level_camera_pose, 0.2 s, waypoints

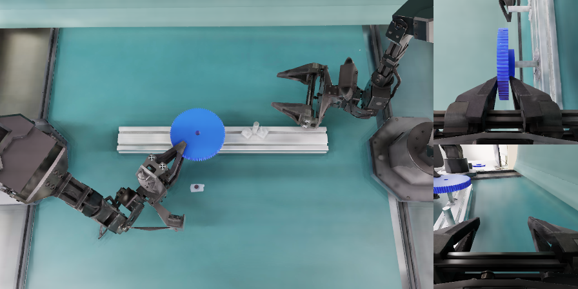R 148 867 443, -98 1 20, 20 0 98, 73. L -76 852 292, 64 0 77, -1 100 1, 15. Camera 943, 0 94 33, 100 0 0
R537717361402501520520500598073 L481713323564500577499600501015

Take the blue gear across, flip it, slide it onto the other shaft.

R537717361402500520520500598074 L481716323564500577498600501000
